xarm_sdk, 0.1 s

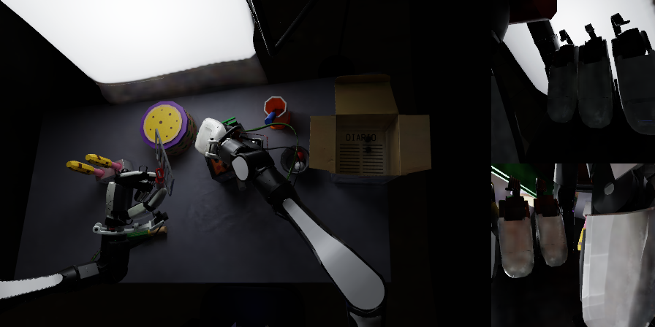R 530 -38 82, -27 22 -94, -63 -78 0, 19, tips 40 94 67, 43 49 71, 22 73 5, 37 71 -9, 48 71 -25. L 421 95 215, 25 -78 57, 94 35 7, 17, tips 44 -92 69, 44 -48 71, 22 -72 11, 34 -72 -3, 47 -70 -18. Camera 312 -245 867, 22 19 -96, 0 -98 -20
right.set_servo_cartesian([529.6, -37.6, 82.1, -179.8, 20.5, -38.8])
right.set_gripper_position(172)
right.move_thumb(40.0, 94.0, 66.9)
right.move_index(42.8, 49.2, 71.2)
right.move_middle(22.1, 73.5, 4.7)
right.move_ring(36.7, 71.3, -9.0)
right.move_little(48.2, 70.6, -25.4)
left.set_servo_cartesian([420.8, 95.1, 214.8, 6.9, 55.0, -64.1])
left.set_gripper_position(153)
left.move_thumb(44.3, -91.6, 68.6)
left.move_index(44.2, -47.6, 71.2)
left.move_middle(22.0, -72.3, 10.9)
left.move_ring(34.4, -71.7, -3.3)
left.move_little(47.1, -70.2, -18.1)

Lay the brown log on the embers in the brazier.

right.set_servo_cartesian([530.1, -37.0, 85.3, -179.6, 20.5, -38.7])
right.set_gripper_position(237)
right.move_thumb(40.0, 93.5, 66.7)
right.move_index(42.8, 49.3, 71.2)
right.move_ring(36.7, 71.3, -9.1)
left.set_servo_cartesian([420.9, 94.9, 214.9, 6.8, 54.9, -64.3])
left.set_gripper_position(0)
left.move_thumb(44.4, -91.8, 68.5)
left.move_index(44.2, -47.8, 71.2)
left.move_little(47.0, -70.2, -18.1)
